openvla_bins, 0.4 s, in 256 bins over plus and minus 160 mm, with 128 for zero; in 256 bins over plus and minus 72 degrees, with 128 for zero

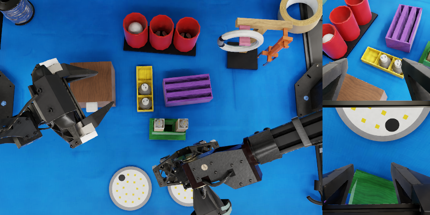R 55 126 699, -2 8 100, -92 39 -5, 41. L -115 -35 547, 68 -38 62, 47 88 2, 59. Camera 757, 4 -17 -98

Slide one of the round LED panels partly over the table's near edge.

127 132 152 126 129 124 176 125 144 130 118 143 131 249
